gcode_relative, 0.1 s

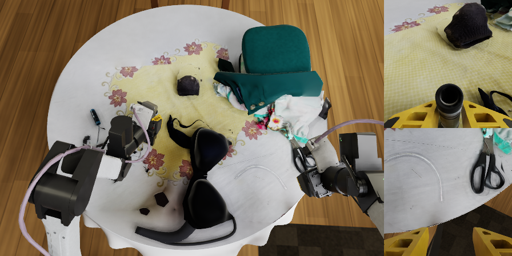R 286 -263 153, 36 18 -92, 43 -90 0, 38. L 499 168 37, 84 -41 -36, -44 -90 0, 18. Camera 32 34 904, 45 1 -90, 5 -100 1

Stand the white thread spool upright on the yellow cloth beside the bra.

T1 G91 G1 X0.0 Y0.0 Z0.0 A0.0 B0.0 C0.0 S38.6
T2 G91 G1 X-0.3 Y0.1 Z0.0 A0.0 B0.0 C0.0 S13.9
